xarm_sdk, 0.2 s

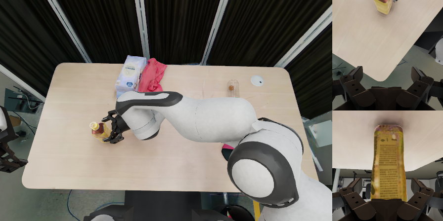R 417 280 116, -20 84 -50, -97 -23 0, 85. L 280 440 354, 0 0 -100, -81 -59 0, 85. Camera 206 2 902, 38 1 -93, 5 -100 1
right.set_servo_cartesian([417.2, 280.1, 116.4, 179.6, 59.9, -77.3])
right.set_gripper_position(848)
left.set_servo_cartesian([279.8, 440.3, 353.8, 179.8, 0.2, -53.7])
left.set_gripper_position(849)

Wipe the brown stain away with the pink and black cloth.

right.set_servo_cartesian([422.3, 230.6, 134.8, 179.6, 58.6, -77.3])
right.set_gripper_position(845)
left.set_servo_cartesian([279.8, 440.4, 353.7, 179.8, 0.2, -53.6])
